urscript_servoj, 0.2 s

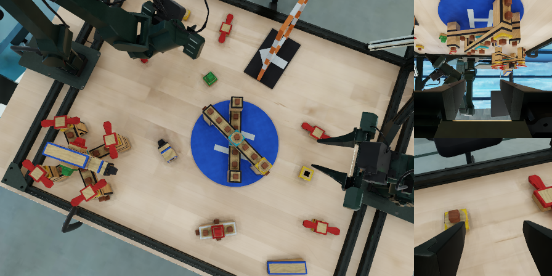R joints 21 95 32 9 -45 -41, -219 -195 67, -80 18 -57, 24 97 -3, 49. L joints 6 25 25 -28 -1 0, 23 225 199, 9 -87 -48, 99 10 0, 49. Camera 158 31 766, -14 -7 -99, -38 93 -1
servoj([0.3591, 1.6534, 0.5666, 0.1618, -0.7811, -0.7119]) # right
rq_move(99) # right
servoj([0.1040, 0.4369, 0.4301, -0.4893, -0.0179, -0.0030]) # left
rq_move(97) # left

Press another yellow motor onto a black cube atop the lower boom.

servoj([0.4259, 1.7304, 0.4749, 0.3495, -0.8654, -0.7653]) # right
rq_move(96) # right
rq_move(96) # left
